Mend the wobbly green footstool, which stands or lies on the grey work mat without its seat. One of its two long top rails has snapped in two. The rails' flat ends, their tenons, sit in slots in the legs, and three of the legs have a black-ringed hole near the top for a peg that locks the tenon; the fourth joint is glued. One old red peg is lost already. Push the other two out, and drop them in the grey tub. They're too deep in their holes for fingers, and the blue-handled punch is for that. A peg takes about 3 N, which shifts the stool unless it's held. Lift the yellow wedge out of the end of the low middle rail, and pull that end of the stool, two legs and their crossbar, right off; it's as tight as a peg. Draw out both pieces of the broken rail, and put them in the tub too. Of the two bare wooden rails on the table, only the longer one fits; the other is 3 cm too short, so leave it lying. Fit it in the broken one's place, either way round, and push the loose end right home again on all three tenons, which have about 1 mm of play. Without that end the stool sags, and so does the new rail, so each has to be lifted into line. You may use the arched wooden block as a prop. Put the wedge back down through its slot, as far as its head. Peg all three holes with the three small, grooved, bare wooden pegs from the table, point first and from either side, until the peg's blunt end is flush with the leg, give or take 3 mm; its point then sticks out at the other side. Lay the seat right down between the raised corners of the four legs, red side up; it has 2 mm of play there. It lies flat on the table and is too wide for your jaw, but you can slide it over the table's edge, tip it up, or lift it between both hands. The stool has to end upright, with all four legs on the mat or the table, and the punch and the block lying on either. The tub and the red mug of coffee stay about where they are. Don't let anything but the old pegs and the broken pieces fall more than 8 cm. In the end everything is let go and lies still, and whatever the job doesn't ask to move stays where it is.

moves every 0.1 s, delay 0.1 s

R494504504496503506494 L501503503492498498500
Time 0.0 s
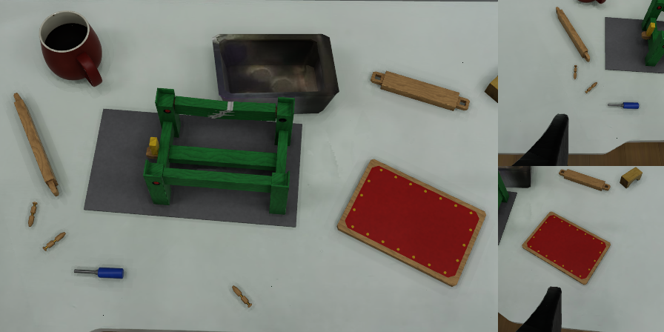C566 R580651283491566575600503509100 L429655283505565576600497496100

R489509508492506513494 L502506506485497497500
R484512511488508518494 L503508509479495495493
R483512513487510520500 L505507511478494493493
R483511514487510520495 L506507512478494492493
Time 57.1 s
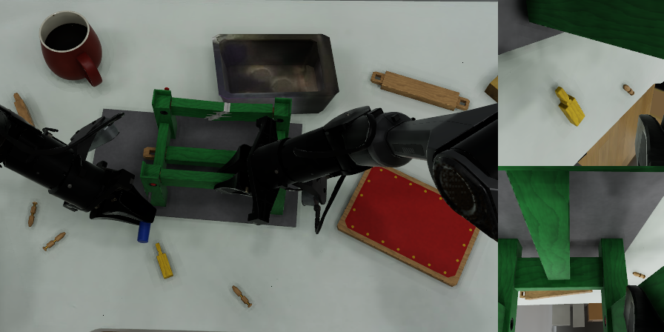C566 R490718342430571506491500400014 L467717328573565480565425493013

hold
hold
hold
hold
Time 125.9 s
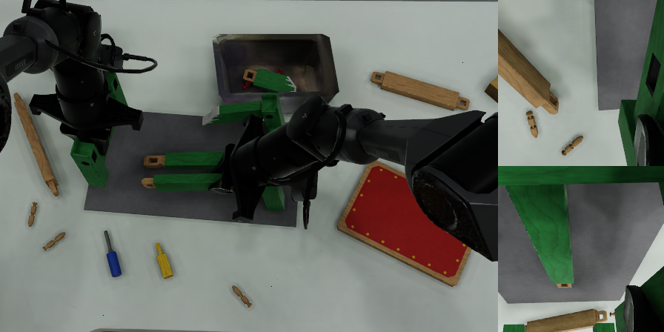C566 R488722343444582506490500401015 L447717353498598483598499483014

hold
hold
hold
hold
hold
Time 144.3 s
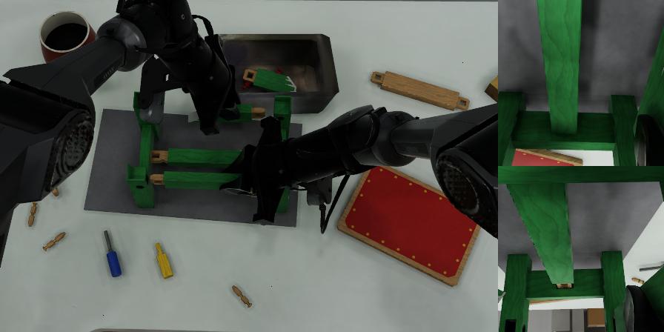C566 R492719342431572506491501400015 L495719369535594498502501600014

R502506499 L501494501
R502506499 L501497500
R502506499
R502506499
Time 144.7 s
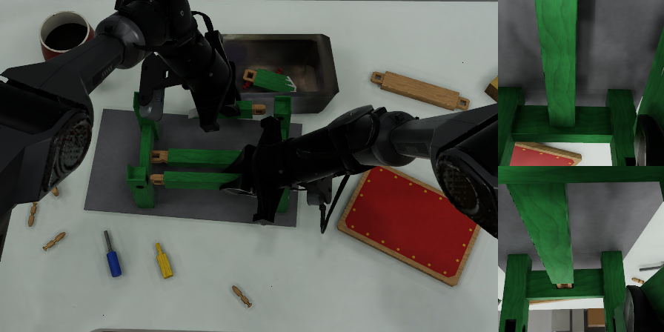C566 R492719342431572506491501400015 L495718369535594499502501600014

R502506499
R502506499
R502506499
R502506499 L501488500501500500500
R502506499 L501476500502501500500
R502506499 L504458502506503499500
R502506499 L506448504510504499500
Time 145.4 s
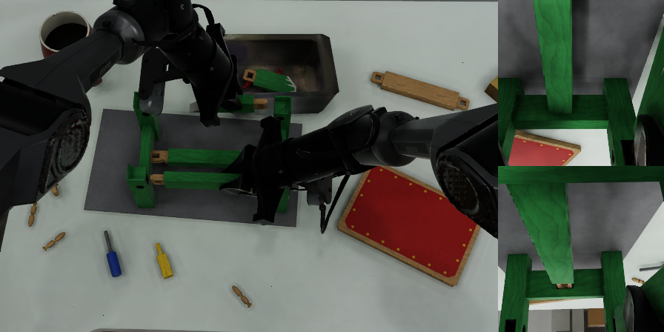C566 R492719342431572506491501400015 L496712370536593501504498600014

R502506499 L509444508512505499500
R502506499 L512444512513506499500
R502506499 L516453518512505499500
R502506499 L520460524512505499500
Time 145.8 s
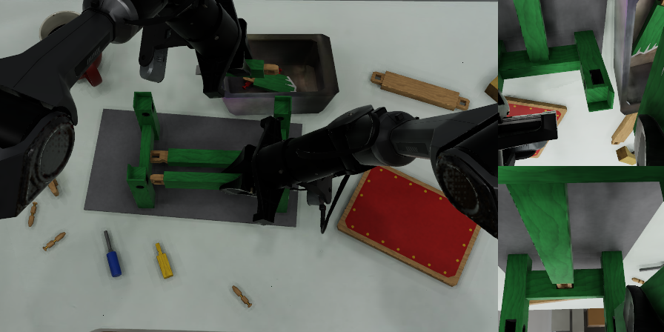C566 R492719342431572506491501400014 L500693374538592511509484598014

R502506499 L523483528511504499500
R502506499 L524507529510504499500
R502506499 L516520519505502500500
R502506499 L512532516505502500500
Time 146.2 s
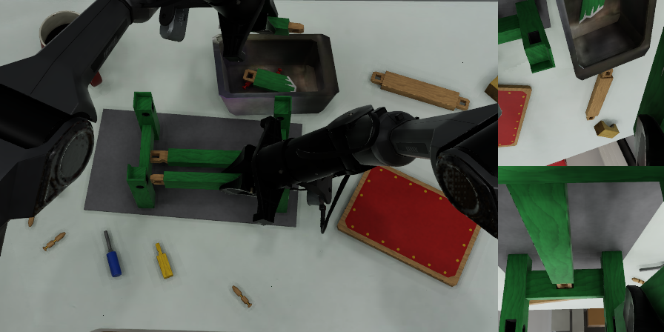C566 R492719342431572506491501400014 L508685382541589521515471594014

R502506499 L511537516507502499500
R502506499 L512539519510503499500
R502506499 L512543516510503498500
R502506499 L511546512510503498500
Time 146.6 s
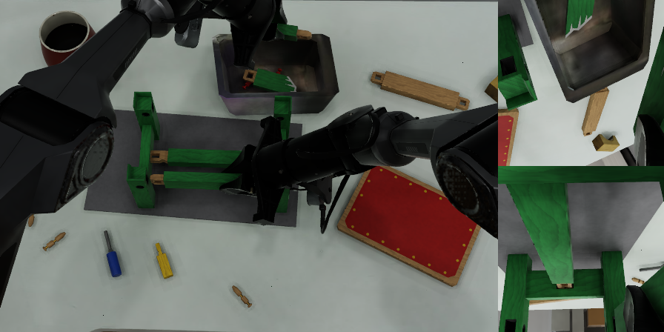C566 R492719342431572506491501400014 L511696387542587526518464591014

R502506499 L509545509509503498500
R502506499 L506534506506502498500
R502506499 L504529504505501499500
R502506499 L502526504504500499500
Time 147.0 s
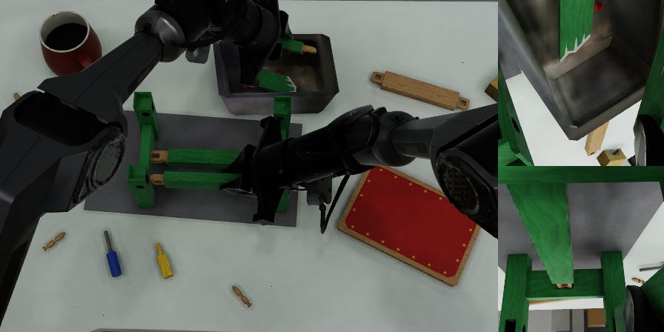C566 R492719342431572506491501400014 L513707389545584532521456587014

R502506499 L502525504503500499500
R502506499 L501525502
R502506499 L500522501501499499500
R502506499 L500518502
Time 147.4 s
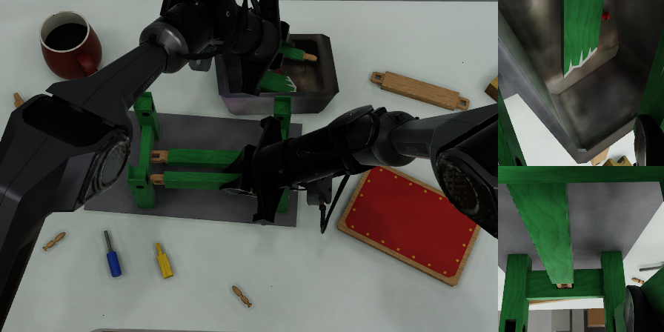C566 R492719342431572506492501400014 L514713390545583534523453585014

R502506499 L500514502502499499500
R502506499 L499515502
R502506499 L498516501
R502506499 L498516501
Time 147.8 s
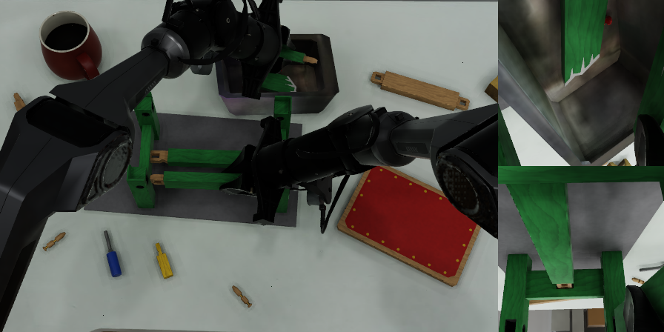C566 R492719342431572506492501400014 L514715390546581535523451584014

R502506499 L497514501
R502506499 L497513501
R502506499 L497510502500498499518
R502506499 L497509502500498499518
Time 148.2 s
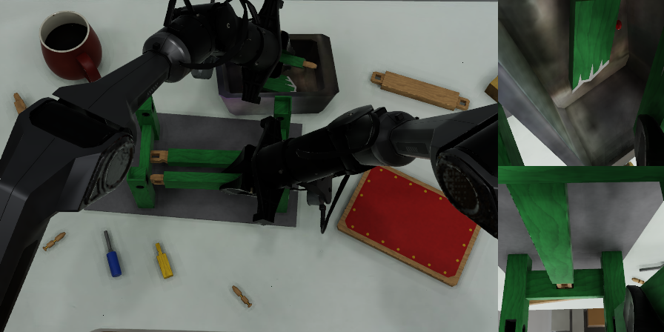C566 R492719342431572506492501400014 L514718390546582535523451584017

R502506499 L497508502500498500512
R502506499 L496509501
R502506499 L496509501
R502506499 L496509501
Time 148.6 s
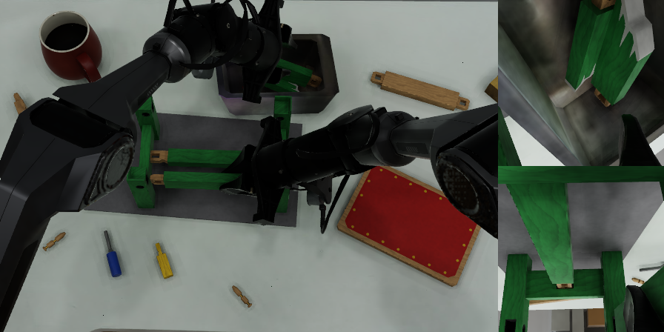C566 R492719342431572506492501400014 L515718390547581535523451584031

R502506499 L497508501
R502506499 L497506500
R502506499 L498503500
R502506499 L498500501
